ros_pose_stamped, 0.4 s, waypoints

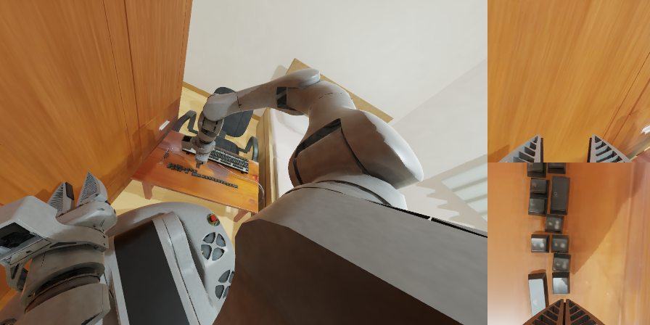R 447 -321 56, 11 -9 -99, 75 -65 14, 0. L 341 67 286, 93 -2 -36, 10 -95 30, 35. Base. Head -43 54. Camera 43 -22 687, 37 -64 -67, -56 -73 39
right_pose: {position: {x: 0.4468, y: -0.3208, z: 0.0558}, orientation: {x: 0.907, y: 0.415, z: 0.030, w: 0.063}}
right_gripper: {position: 0.0000}
left_pose: {position: {x: 0.3414, y: 0.0671, z: 0.2855}, orientation: {x: 0.814, y: 0.127, z: 0.558, w: 0.097}}
left_gripper: {position: 0.0351}
base: {forward: 0.0000, left: 0.0000, turn_left: 0.000}
head: {pan: -0.756, tilt: 0.951}

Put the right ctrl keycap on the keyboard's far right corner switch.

right_pose: {position: {x: 0.4579, y: -0.3150, z: 0.0228}, orientation: {x: 0.904, y: 0.421, z: 0.032, w: 0.064}}
left_pose: {position: {x: 0.3413, y: 0.0671, z: 0.2857}, orientation: {x: 0.814, y: 0.126, z: 0.559, w: 0.097}}
left_gripper: {position: 0.0359}
head: {pan: -0.756, tilt: 0.948}
